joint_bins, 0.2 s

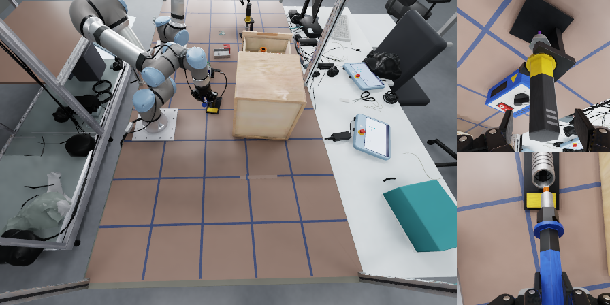R joints 57 -117 128 -100 -82 -112, 332 -384 208, 4 14 -99, 99 -17 1, 23. L joints -43 -107 -92 -74 55 -86, 605 604 245, 40 -42 -82, 72 70 -1, 65. Camera 424 -1124 996, 2 48 -88, 100 -2 2

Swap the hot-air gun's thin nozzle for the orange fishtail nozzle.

129 128 128 127 128 129 1 128 128 128 127 128 129 187
